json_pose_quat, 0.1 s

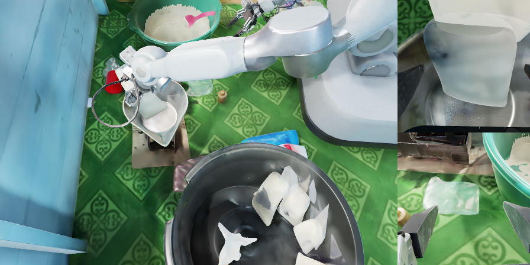R 381 -165 227, 73 24 -64, 31 -95 0, 72. L 711 232 265, 31 -32 -90, -61 -79 8, 100. Camera 483 774 1015, 2 -47 -88, -100 -5 1
{"right": {"position": [0.381, -0.165, 0.227], "rotation": [0.066, -0.894, -0.144, -0.419], "gripper": 0.072}, "left": {"position": [0.711, 0.232, 0.265], "rotation": [0.108, 0.925, -0.304, 0.202], "gripper": 0.100}}

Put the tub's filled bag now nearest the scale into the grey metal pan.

{"right": {"position": [0.381, -0.164, 0.227], "rotation": [0.066, -0.894, -0.144, -0.418]}, "left": {"position": [0.709, 0.233, 0.265], "rotation": [0.108, 0.925, -0.304, 0.200], "gripper": 0.101}}
